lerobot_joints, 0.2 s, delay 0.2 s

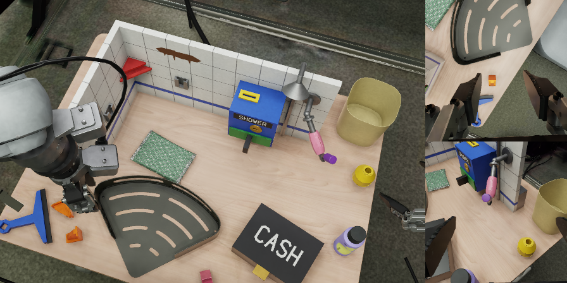R joints -67 30 27 116 43 -29 -36, 454 -143 252, 50 71 -50, 82 -57 0, 100. L joints 52 37 -3 -130 -66 40 40, 248 353 254, 1 -6 -100, -82 -57 3, 43. Camera 83 78 994, 41 14 -90, 32 -95 0
{"right_j1.pos": -67.1, "right_j2.pos": 29.8, "right_j3.pos": 26.6, "right_j4.pos": 116.3, "right_j5.pos": 42.9, "right_j6.pos": -28.7, "right_j7.pos": -36.0, "right_grip.pos": 100, "left_j1.pos": 51.8, "left_j2.pos": 37.1, "left_j3.pos": -3.3, "left_j4.pos": -130.5, "left_j5.pos": -65.6, "left_j6.pos": 40.1, "left_j7.pos": 39.7, "left_grip.pos": 43}

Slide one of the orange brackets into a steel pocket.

{"right_j1.pos": -67.1, "right_j2.pos": 29.8, "right_j3.pos": 26.6, "right_j4.pos": 116.3, "right_j5.pos": 42.9, "right_j6.pos": -28.7, "right_j7.pos": -36.0, "right_grip.pos": 100, "left_j1.pos": 98.1, "left_j2.pos": 54.1, "left_j3.pos": -25.7, "left_j4.pos": -125.9, "left_j5.pos": -87.4, "left_j6.pos": 41.5, "left_j7.pos": 11.3, "left_grip.pos": 44}
